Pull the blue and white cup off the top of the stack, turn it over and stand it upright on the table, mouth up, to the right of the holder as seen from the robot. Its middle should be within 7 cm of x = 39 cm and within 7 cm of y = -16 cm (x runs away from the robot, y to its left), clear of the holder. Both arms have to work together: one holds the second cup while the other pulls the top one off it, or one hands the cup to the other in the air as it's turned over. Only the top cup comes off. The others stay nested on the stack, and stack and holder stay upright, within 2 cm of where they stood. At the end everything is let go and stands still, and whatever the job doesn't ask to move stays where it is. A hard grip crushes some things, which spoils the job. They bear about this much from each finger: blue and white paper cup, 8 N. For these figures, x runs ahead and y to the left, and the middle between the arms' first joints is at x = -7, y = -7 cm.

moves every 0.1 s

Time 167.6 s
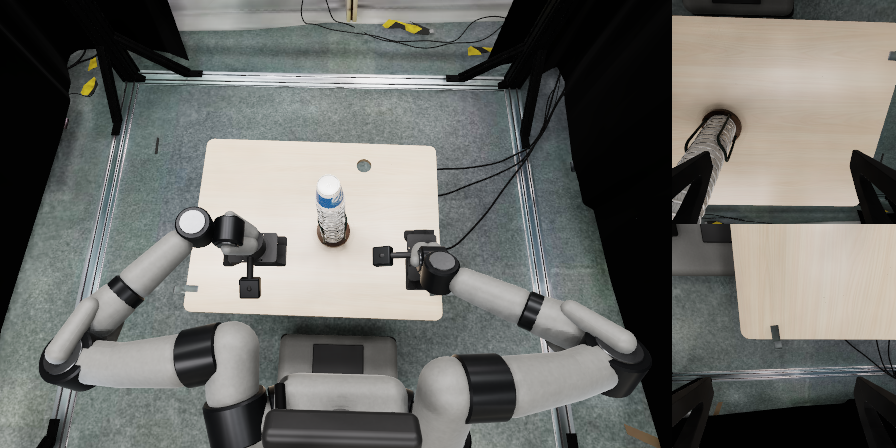C571 R548753309501600503503497600089e601667253 L454745312500600498400500501089e395681255

R496501504504497499500 L502504505498497497500
R491502510509493498500 L504507509496494494500
R490502509508492498500 L504507509496494494500
R486501510508491499500e493497509 L506507507496494494500e503501506
R486501513510491498500e492495510 L506507509495493493500e504499507
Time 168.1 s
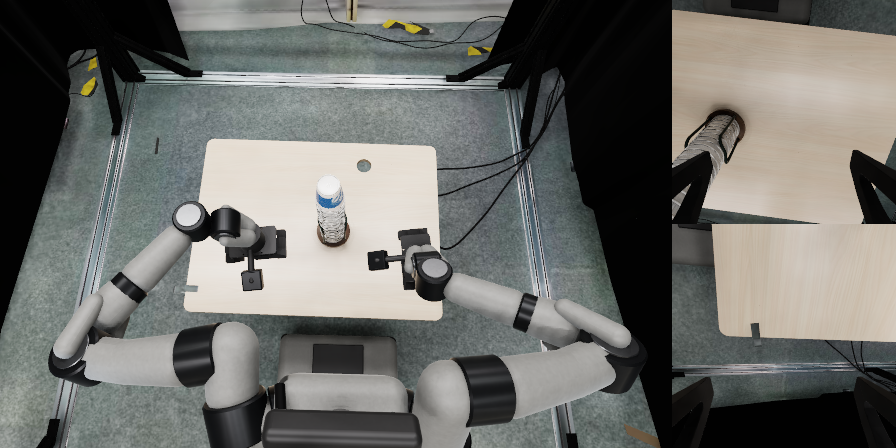C571 R546754312505599513493487599090e600667255 L455749314508599491401507492089e396684257

R487501515512491497500 L505506514496492492500
R490499511508493499500 L504501512499495495500
R491501509507494499500 L507503508498495494500
R491502512509492498500 L508506509496493492500
R488503512510490497500e491498511 L507508511495491491500
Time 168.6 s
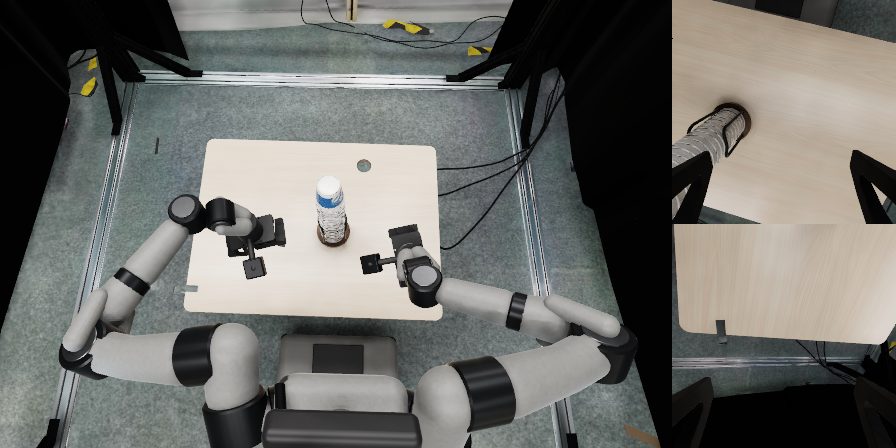C571 R543755317507596528480474594090e598667258 L456752320519597487403516480089e398688259

R487502512511490497500e490497512 L508508511495491491500e505506507
R486499515513489497500 L509507511495491490500e505505507
R486500513511490498500 L507505511496492492500
R488502511510490498500 L508505512496492491500
R487502512512489497500 L509506513495491490500
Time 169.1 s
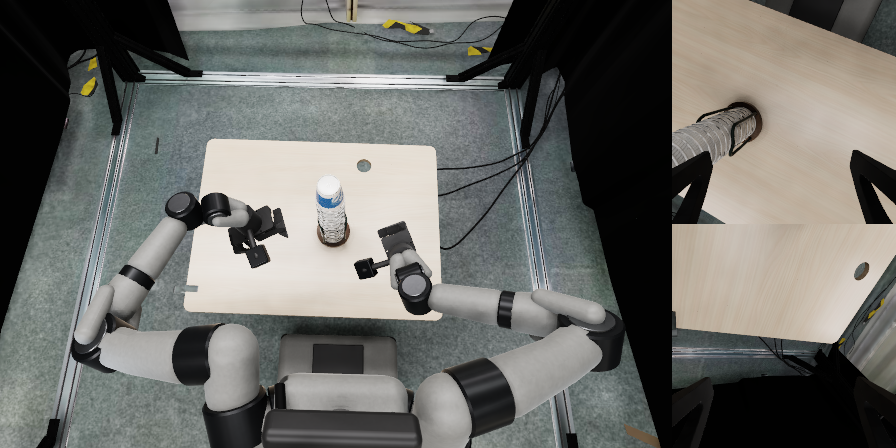C571 R539756323507588546463459584090e595667262 L459756325534592483410526465089e400692262

R487502510510490497500 L508506511496492491500
R486501510510490497500 L508506510496492491500
R487500513513490497500 L508506512495491490500
R489501510510491498500 L506505511496492491500
R488502509510490498500e491502511 L508505510496492490500
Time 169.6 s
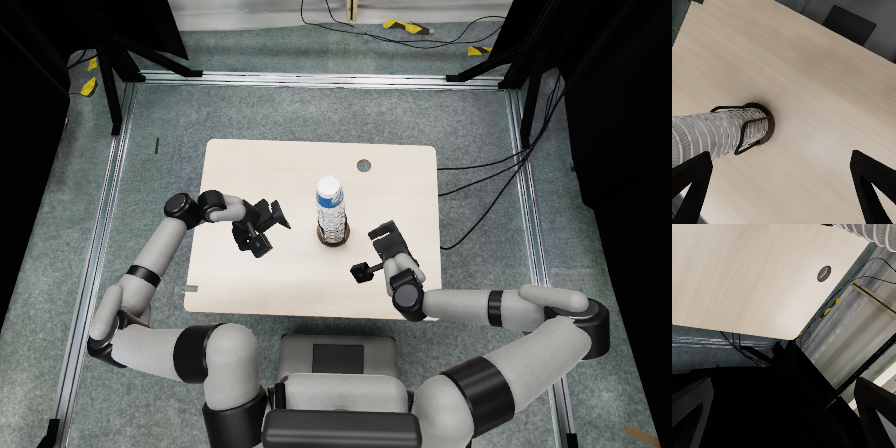C571 R535757327505580560450450571090e593669266 L461760329547586481419534452089e403697264

R487502510512489497500e489503512 L508505512495491489500
R487501508510490497500 L506505510496492491500
R486498511511490498500 L508505509496492491500
R487500511513488497500 L508504512495491489500
R490502507510491497500 L506504510496493491500
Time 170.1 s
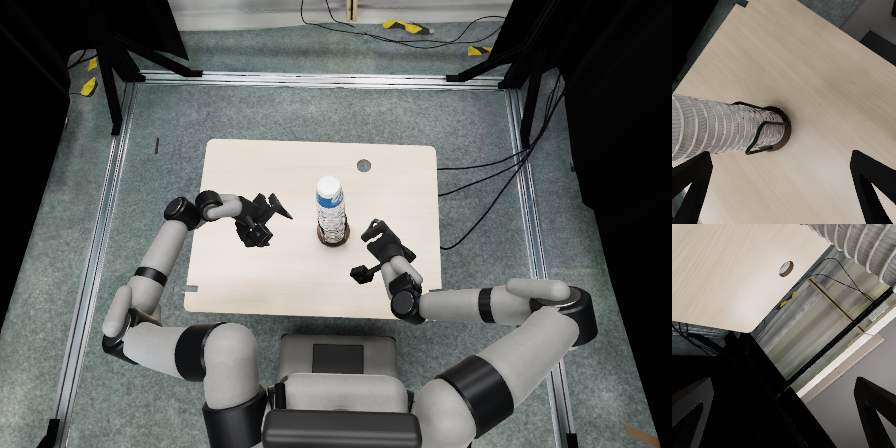C571 R531757332498567574436442550090e589670270 L464763334563576482433541438089e406703265

R488502506510491498500 L507505509496493491500
R485500509513488497500 L508503511495491489500
R489503505508491498500 L506503509496493491500
R488503505509490498500 L507504508496493491500
R486501508513487497500 L508503511495490488500
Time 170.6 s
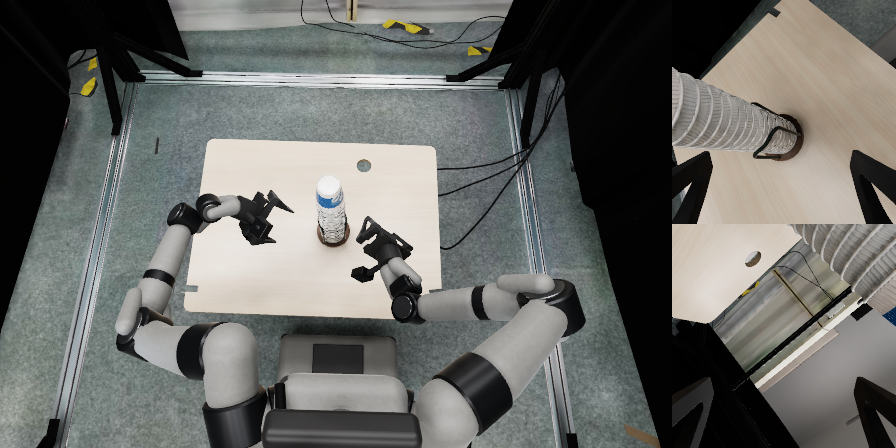C571 R528757337489552585425440527090e585674274 L466765338576564486449544426089e410709267

R486503507514486495500 L508505513493489486500
R484502507514486496500 L508507511493489486500
R483501508515485496500e494518505 L509505511493490486500
R485502506515485496500e496519503 L509504511493490485500
R488504505514486496500 L508504510493490486500
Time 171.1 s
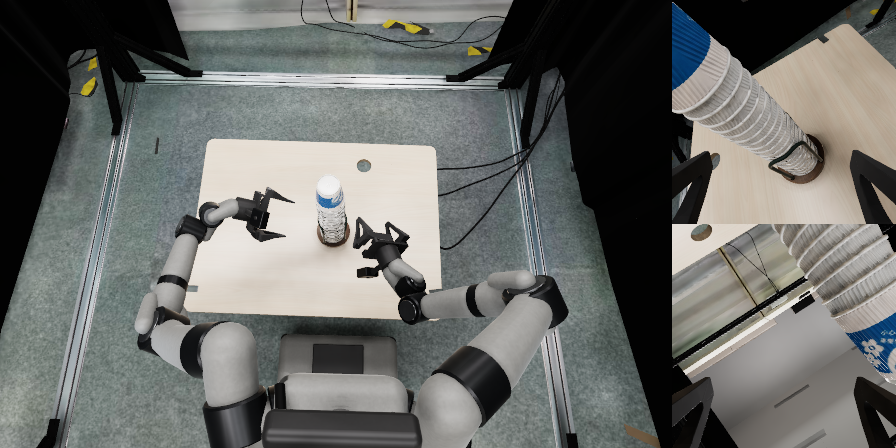C571 R523758341472531591416446493090e582680277 L470768343590543495475542413089e415717268

R486501506514487497500 L509505508493491487500
R487500503509491499500 L506502506496494491500
R488503500508491498500 L505502506495494491500
R489502501510489497500 L505501507494493490500
R491501502509490497500e500513498 L504502505495494491500
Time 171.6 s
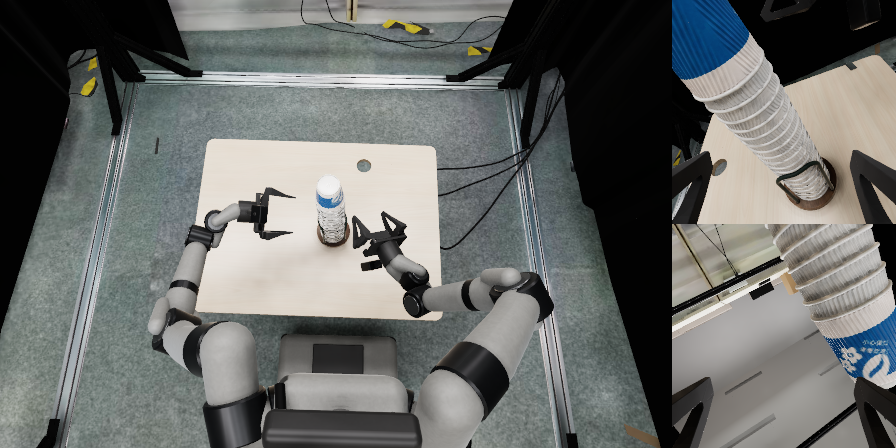C571 R520758344459517589416455470090e579685279 L473769346596528503492537407089e420722268

R489501501509490498500e501514498 L505502503495494491500
R491501502509491498500 L504501505495493490500
R496503503509492497500 L504502505495494491500
R491499502510491498500 L505502506495494491500
R488499502509490498500 L504500506495494491500
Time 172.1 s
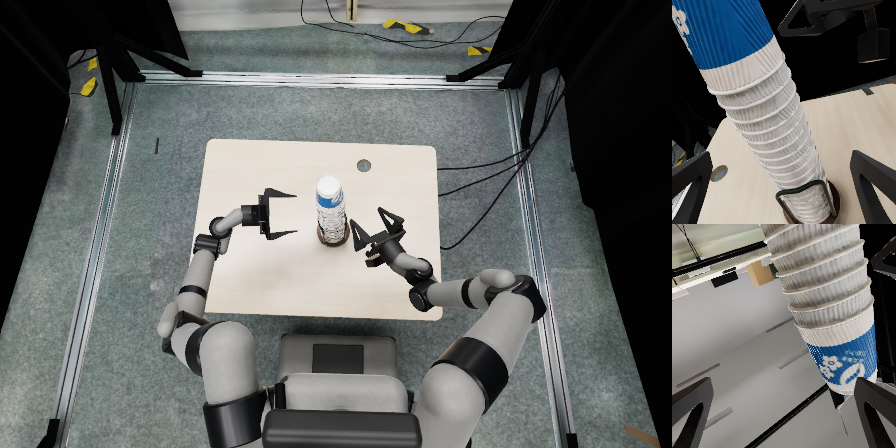C571 R518758345447507584419466452090e578690279 L475770348598514510505529405089e423726267

R489498503509491498500 L504500505495494491500
R491498502507493499500e499510499 L502501503496495493500
R491499501507493499500e499511499 L503501504495495493500
R493502500507492498500 L503500505495494492500
R496503502509492497500 L504499505495493491500
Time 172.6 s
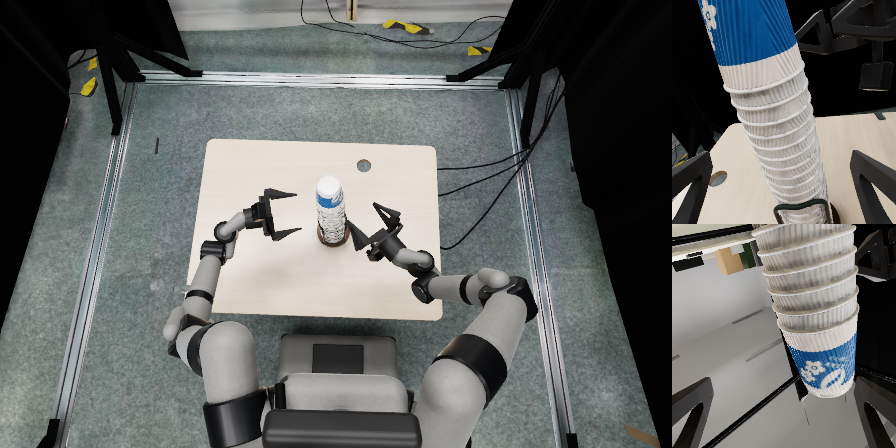C571 R516758346437499578425477438090e577694279 L476770350598504518517520403089e425728265

R494499502507494499500 L503500503496495493500
R489497501507492500500 L503500502496496492500
R489498500509490498500 L505498504495495491500
R492499502510491497500 L505498504494494490500
R491499500510490498500 L505500502493493490500
